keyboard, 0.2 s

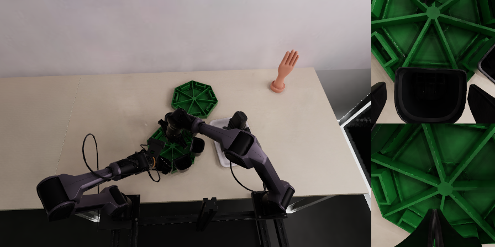R -74 921 450, -21 98 5, 70 18 -69, 0. L -122 909 345, 17 92 37, 91 1 -42, 90. Camera 1010, -1 86 50, 100 1 0

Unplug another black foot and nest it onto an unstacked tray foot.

R> f17 L> f10 x1
